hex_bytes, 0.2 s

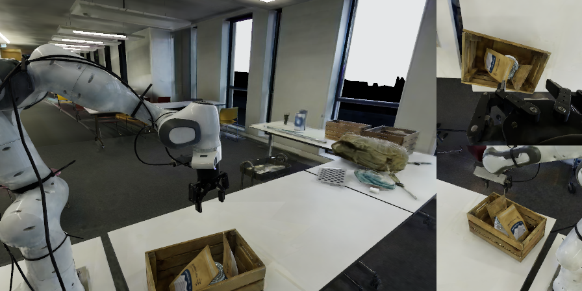R -12 414 691, 9 100 0, 77 -7 63, 88. Camera 724, 1 28 96, 100 -3 0

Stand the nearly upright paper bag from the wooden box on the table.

7D18898A87EE7609B8000
